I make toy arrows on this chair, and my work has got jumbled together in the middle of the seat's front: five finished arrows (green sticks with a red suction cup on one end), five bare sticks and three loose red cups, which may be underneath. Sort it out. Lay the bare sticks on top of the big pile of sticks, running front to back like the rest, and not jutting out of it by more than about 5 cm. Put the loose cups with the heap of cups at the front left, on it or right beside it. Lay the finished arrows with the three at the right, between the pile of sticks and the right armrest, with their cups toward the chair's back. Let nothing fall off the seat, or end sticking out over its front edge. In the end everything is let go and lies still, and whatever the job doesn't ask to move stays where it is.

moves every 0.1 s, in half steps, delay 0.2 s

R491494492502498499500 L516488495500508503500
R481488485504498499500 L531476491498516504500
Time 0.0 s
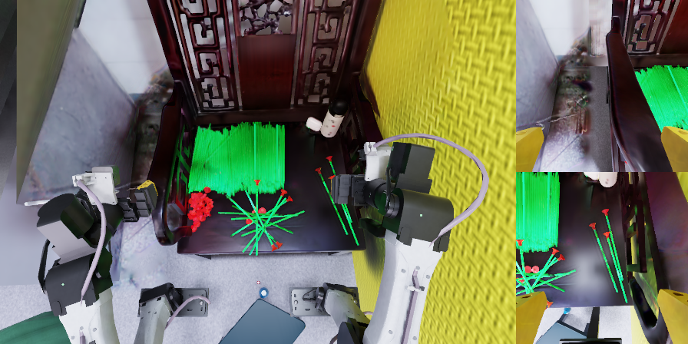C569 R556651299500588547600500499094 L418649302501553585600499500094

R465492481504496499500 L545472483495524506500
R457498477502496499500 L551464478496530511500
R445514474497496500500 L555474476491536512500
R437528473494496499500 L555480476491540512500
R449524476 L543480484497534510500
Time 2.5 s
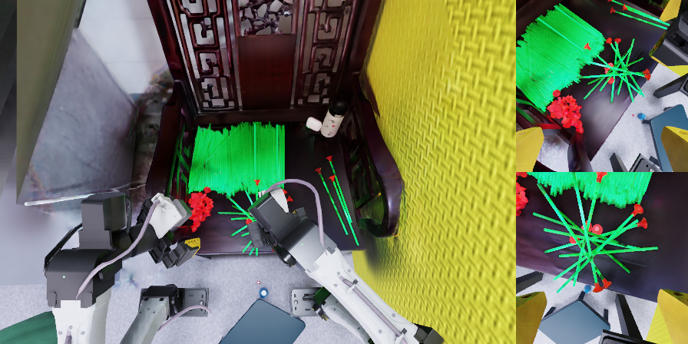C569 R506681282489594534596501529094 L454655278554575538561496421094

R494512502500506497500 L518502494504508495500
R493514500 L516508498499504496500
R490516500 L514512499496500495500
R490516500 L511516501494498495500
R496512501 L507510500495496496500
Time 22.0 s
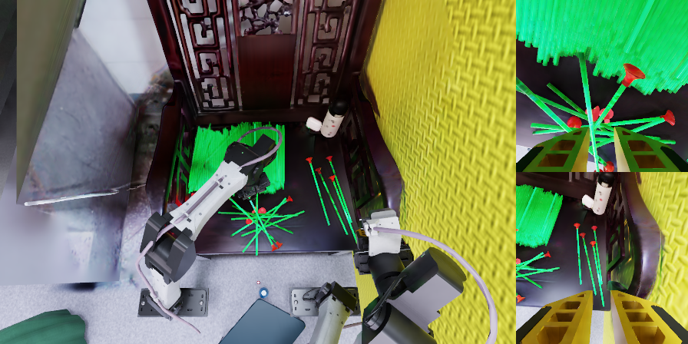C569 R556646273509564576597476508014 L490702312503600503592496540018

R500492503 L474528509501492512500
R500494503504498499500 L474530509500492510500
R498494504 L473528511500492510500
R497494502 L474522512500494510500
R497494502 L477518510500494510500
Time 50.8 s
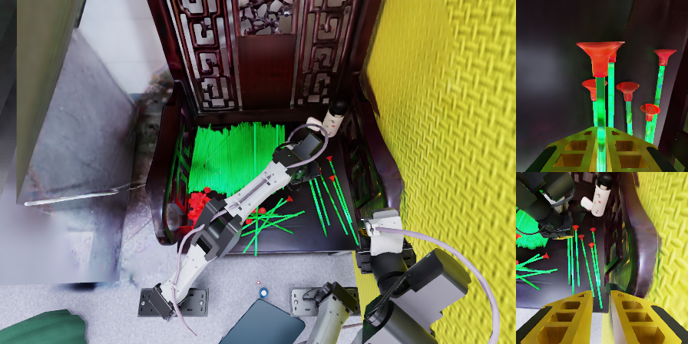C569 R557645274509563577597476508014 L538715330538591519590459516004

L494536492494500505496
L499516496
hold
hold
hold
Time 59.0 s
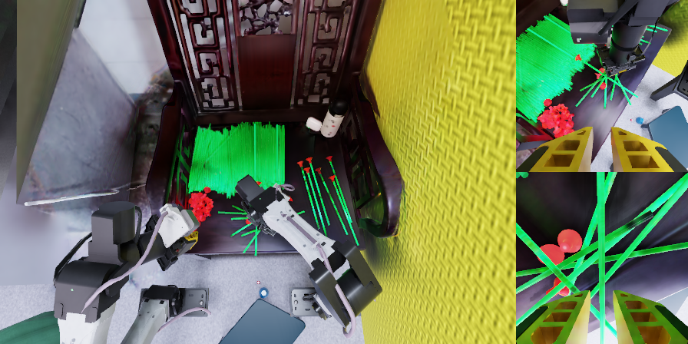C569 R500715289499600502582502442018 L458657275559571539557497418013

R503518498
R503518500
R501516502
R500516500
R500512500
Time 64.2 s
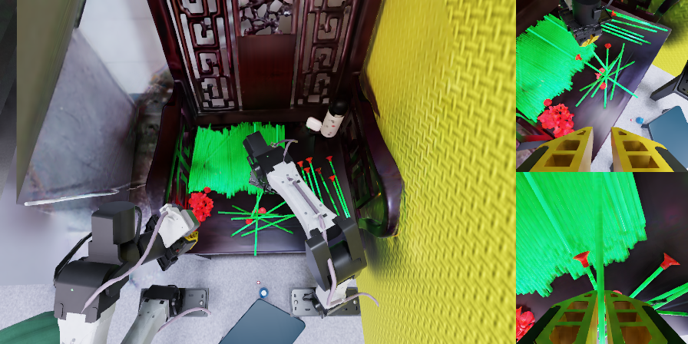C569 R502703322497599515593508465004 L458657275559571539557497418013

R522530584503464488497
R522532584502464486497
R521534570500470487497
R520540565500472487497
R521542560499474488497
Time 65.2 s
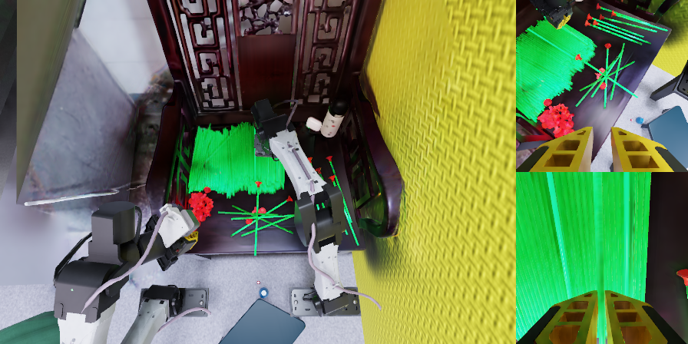C569 R504706349498597523600503495004 L458657275559571539557497418013

R504552502494496495497
R500552497492496496497
R500556490490496493497
R499562486488496494497
R498564484488496494497
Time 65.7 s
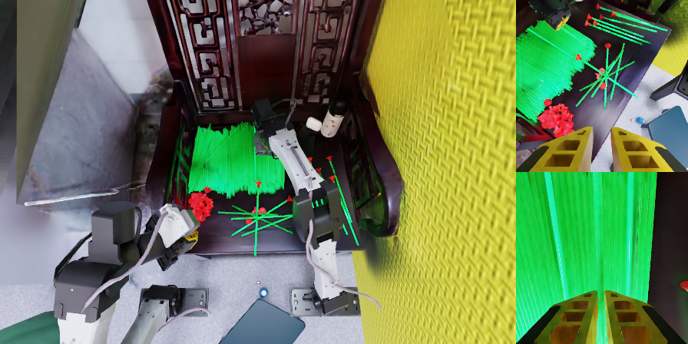C569 R505708350498597523600503496004 L458657275559571539557497418013

R498568481488494494497
R497566480487494493497
R497560480487494493497
R498554481488496494497
R501554484488496494497
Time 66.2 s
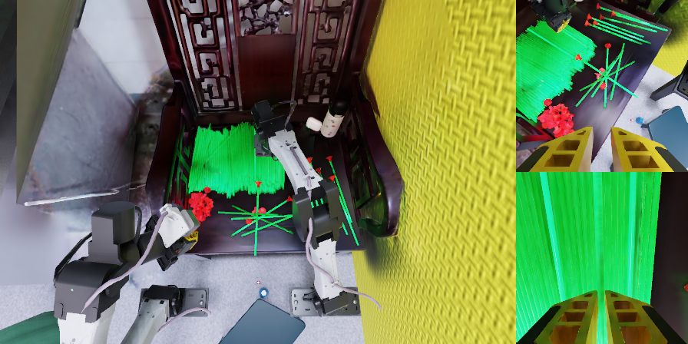C569 R504711350498597522600503496004 L458657275559571539557497418013

R502554483488496494497
R500546487491496494497
R500526493495498496497
R499508498
hold
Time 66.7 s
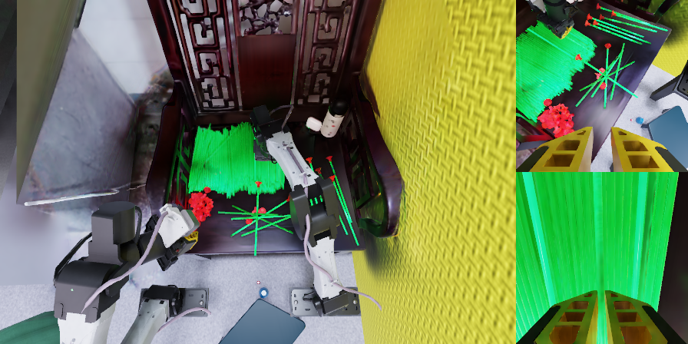C569 R504717348500598517600500498004 L458657275559571539557497418013

hold
hold
hold
R500498500500500500521
R500498500500500500521
R500498500500500500514
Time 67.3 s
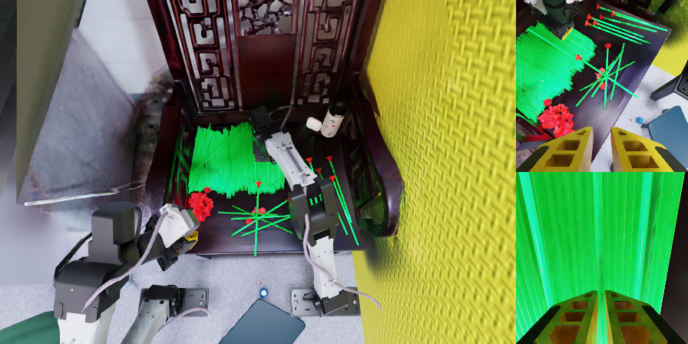C569 R504718348501598517600500498007 L458657275559571539557497418013

hold
hold
hold
R497466510505500504500
R493436518512500506500
R493420510512500506500
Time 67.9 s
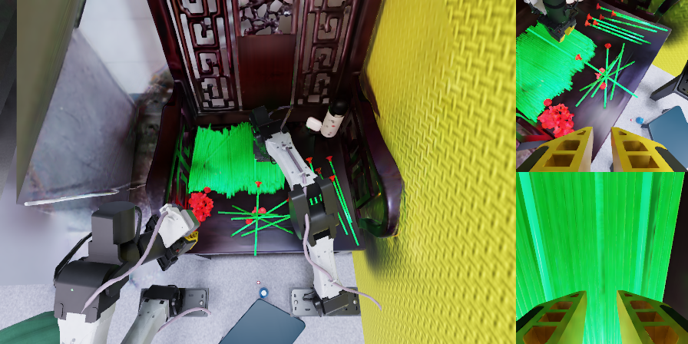C569 R504718348501599517600500498024 L458657275559571539557497418013

R490410503514500505500
R488424471509500506500
R482436451506500505500
R484454427501502504500
R489468446501504504500
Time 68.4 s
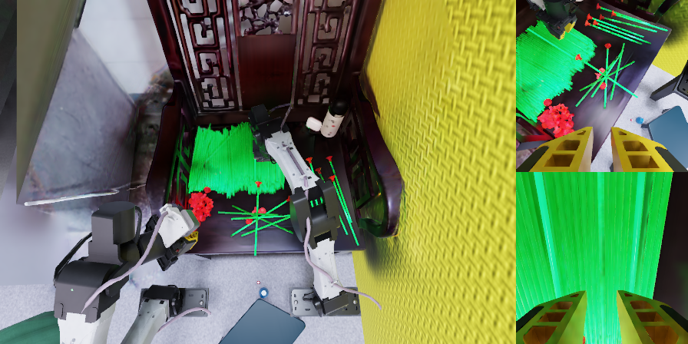C569 R504711343501599516600499500024 L458657275559571539557497418013

R487476444499506506500
R487474437499508506500
R482470423498508507500
R475466421499506508500
R475468421499508508500
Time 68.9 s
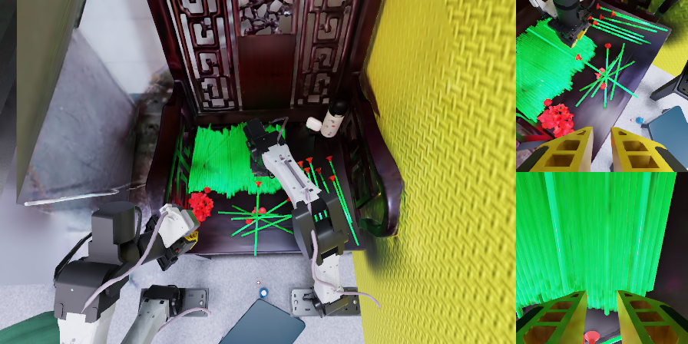C569 R502711330503599511600497500024 L458657275559571539557497418013

R476474420497508510500
R475478418496508511500
R474482417496508511500
R472482418496510511500
R474484417494510512500
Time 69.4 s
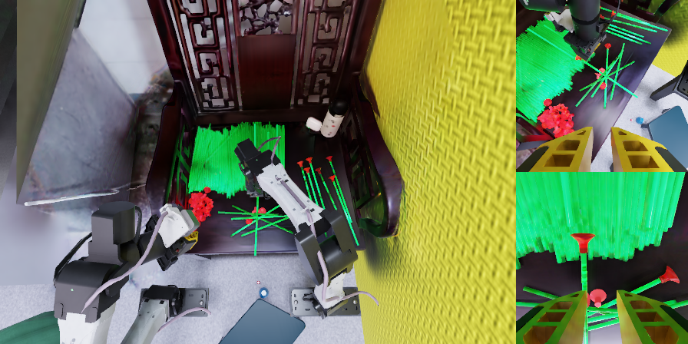C569 R499710310504600506600496500024 L458657275559571539557497418013

R474486417494510512500
R478488431496510511500
R477492437496510511500
R479496440497510510500
R484494452497508510500
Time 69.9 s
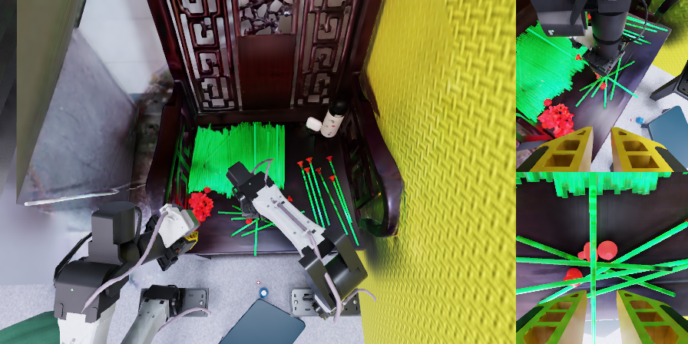C569 R495711295503600501600497499024 L458657275559571539557497418013

R487504473497508510500
R490512490499508508500
R493518490496506505500
R494518489495506504500
R494518489495504504500
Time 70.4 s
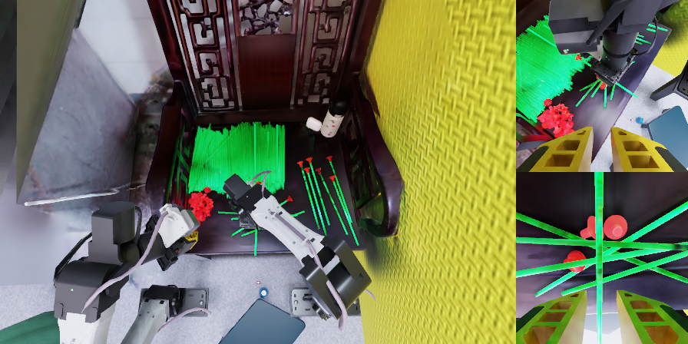C569 R494713289501600500600499497024 L458657275559571539557497418013

R496522491494504502500
R496522491494504502500
R496522491494504502500
R496522491495504504500
R496516491495504504500
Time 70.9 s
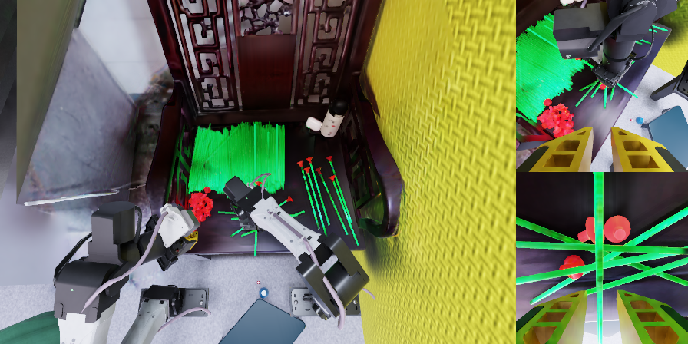C569 R494717289501600500600499497024 L458657275559571539557497418013

R496510491495504504500
R494506492495504504500
R494504492495504504500
R494504492495504504500
R494504492495504504500
R495504494
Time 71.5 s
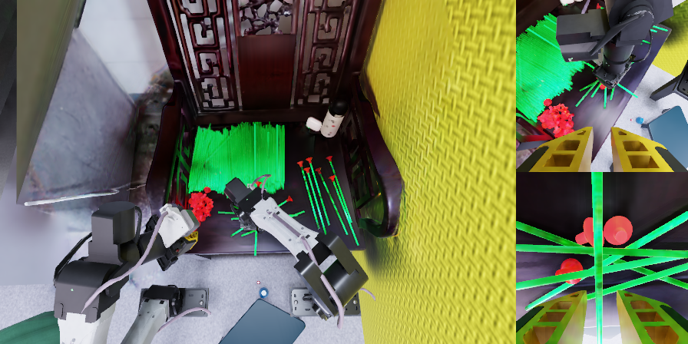C569 R494719289501600500600499497024 L458657275559571539557497418013

R496504495
hold
hold
hold
hold
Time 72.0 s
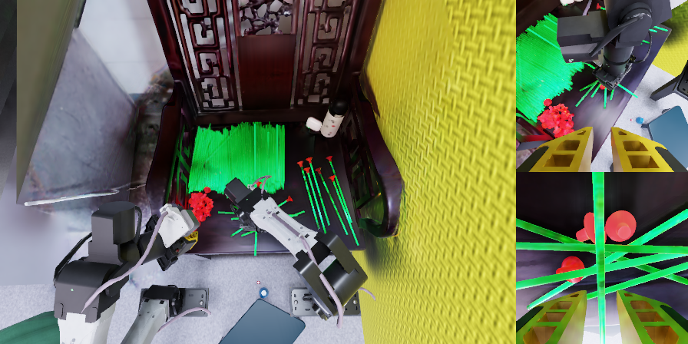C569 R493719288500600498600500495024 L458657275559571539557497418013

hold
R500500500500498500476
R500500500500498500476
R502500499500498500495
hold
R500498500
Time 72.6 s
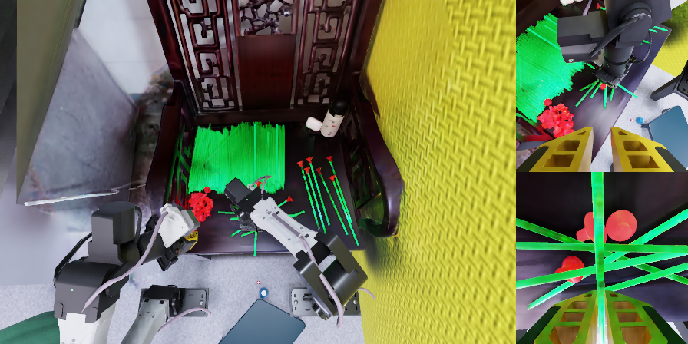C569 R493719288500600498600500495004 L458657275559571539557497418013

hold
R493474510505500504497
R486450518510500507497
R485434519510500507497
R483418521512500509497
R487430515509500508497
R492448509506500505497
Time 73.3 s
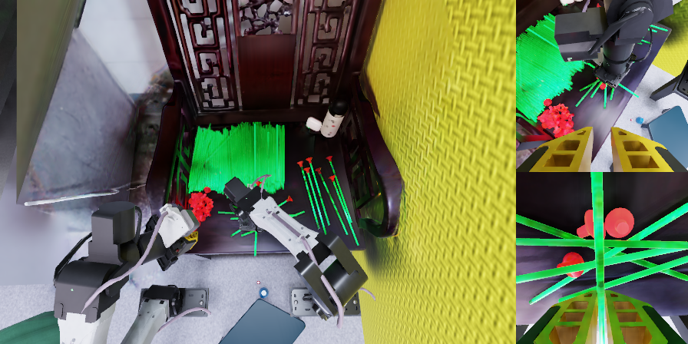C569 R493716288501600497600499495004 L458657275559571539557497418013

R498464501502500503497
R498470504502500503497
R493470508505500504497
R491470512506500505497
R488470514508500507497
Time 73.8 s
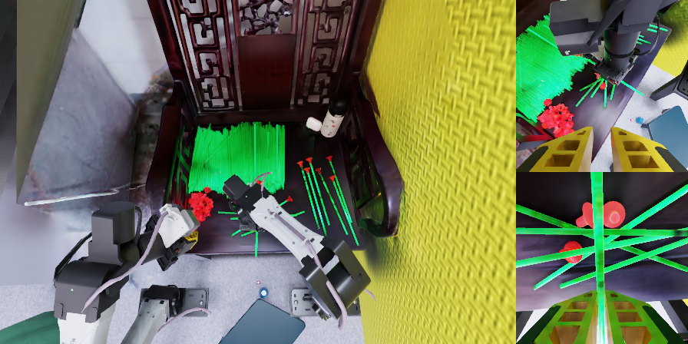C569 R494713287502600496600497495004 L458657275559571539557497418013

R488472514508500507497
R488472514508500507497
R491476512506500505497
R495482506505500504497
R498490504
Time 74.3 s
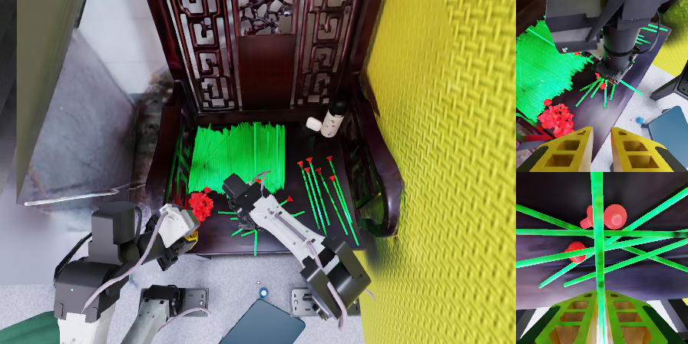C569 R493711288501600497600499495004 L458657275559571539557497418013

hold
hold
hold
R516492511502502503497
R531484524505504504497
R549486531507498502497
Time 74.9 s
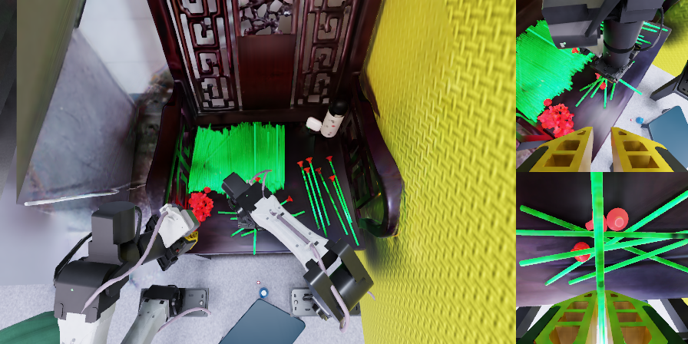C569 R493709288499600499600500495004 L458657275559571539557497418013

R564496534504494499497
R578506533502488496497
R587514534501484494497
R590516532502482493497
R590524532500480493497
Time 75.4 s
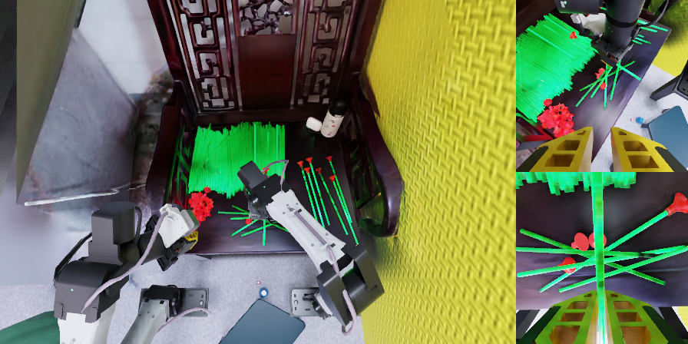C569 R503705296496600503600504497004 L458657275559571539557497418013

R590532529498480491497
R593538529497480492497
R569538515496482491497
R569542515496482491497
R575548518494482492497
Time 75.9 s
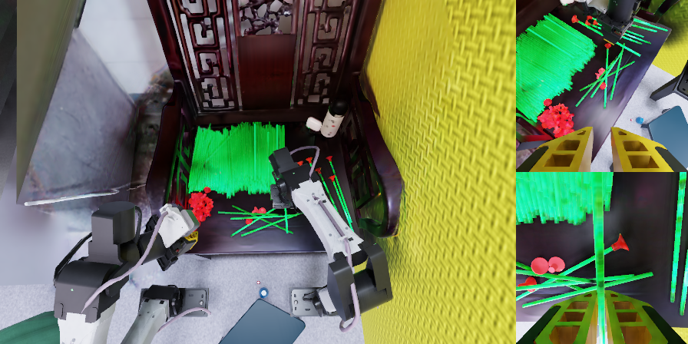C569 R517705304496600507600503504004 L458657275559571539557497418013

R581550521493484490497
R575562516491482492497
R561564511492482493497
R552562503491486494497
R540566492488490494497
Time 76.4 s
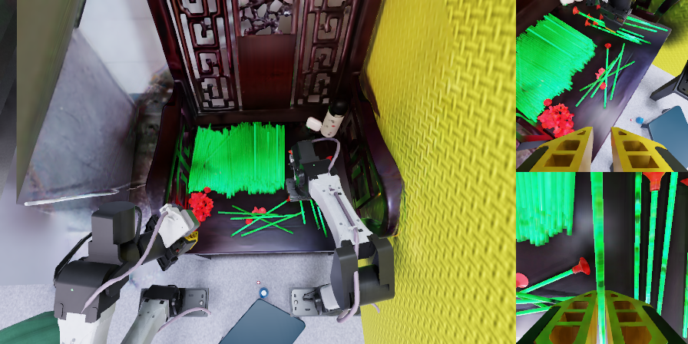C569 R529709312497599510599502513004 L458657275559571539557497418013

R529566488488494494497
R524566482486496495497
R523558480488498497497
R517554479489500496497
R510550480489498496497
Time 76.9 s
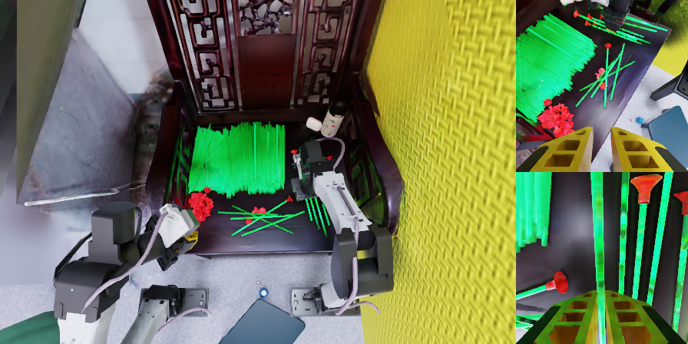C569 R534715314498599511598500519004 L458657275559571539557497418013

R506552478488498497497
R503552478488498497497
R502552476488498497497
R502548476488498497497
R502542476488498497497
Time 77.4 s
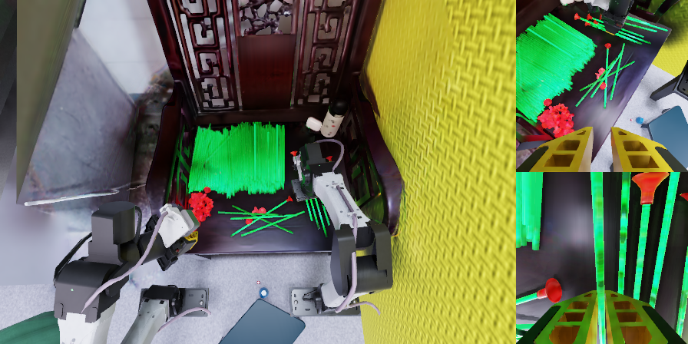C569 R534718315498599511598500520004 L458657275559571539557497418013

R502538476488498497497
R505538476488498497497
R505538476488500497497
R505538476488500497497
R504530482490500497497
R503516490
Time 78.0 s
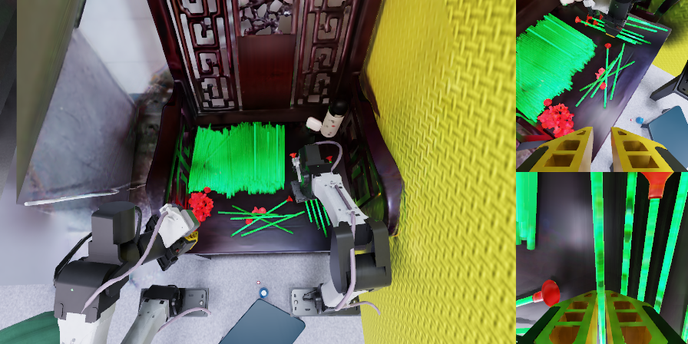C569 R534721313498600509598500520004 L458657275559571539557497418013

R503504498
hold
hold
hold
R500500500500500500514
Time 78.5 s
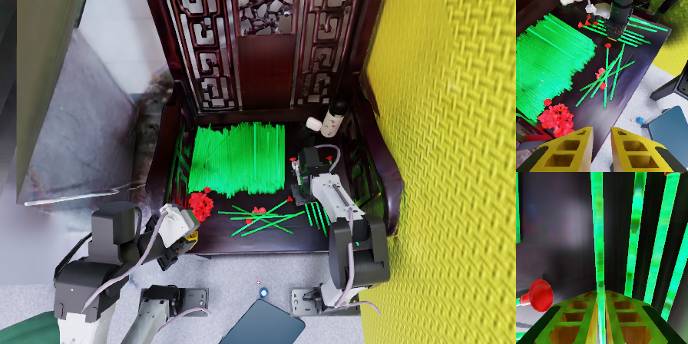C569 R534723312499600506598500520004 L458657275559571539557497418013

R500500500500500500510
R500500500500500500506
hold
hold
hold
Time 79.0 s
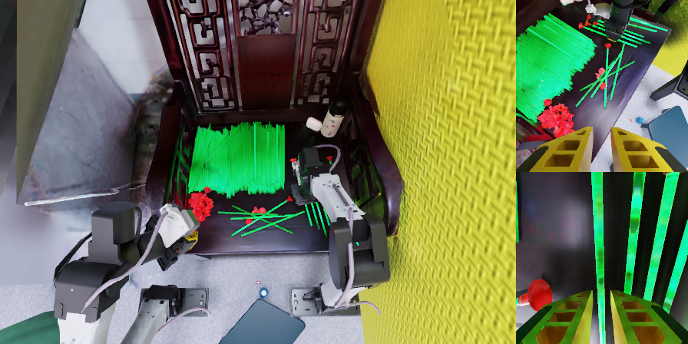C569 R534723312499600506598500520014 L458657275559571539557497418013

hold
R499474511506500501500
R498448524513500500500
R493428520513500500500
R488408524516500501500
R475420507512516503500
R466442488510534503500
R459458479505548504500
R457462477505558504500
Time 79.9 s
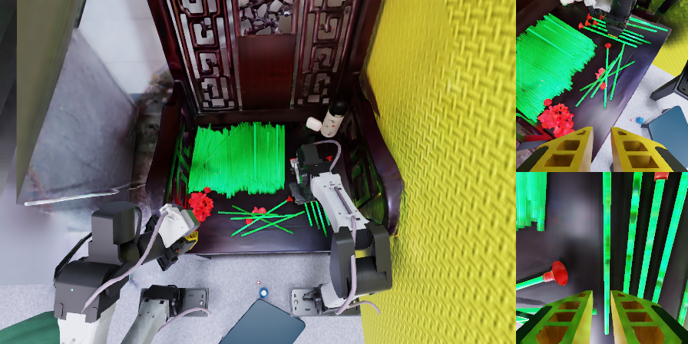C569 R532716310500600505598499519014 L458657275559571539557497418013

R458468474505562504500
R459470473505564504500
R460474470505566504500
R461476472505566504500
R460476470505566504500
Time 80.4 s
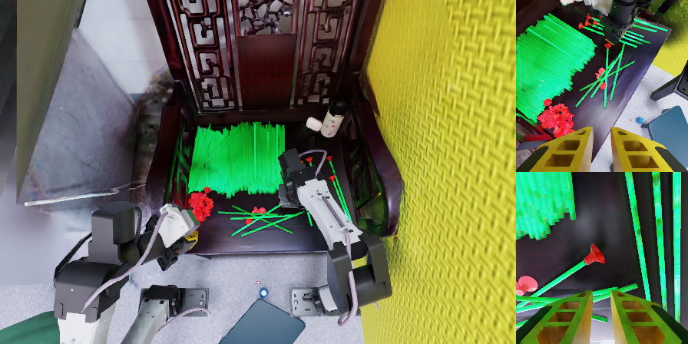C569 R521712304501600506599500488014 L458657275559571539557497418013

R460478470504568502500
R456470478506568505500
R453464488510568507500
R453472488509568506500
R452478486507566502500
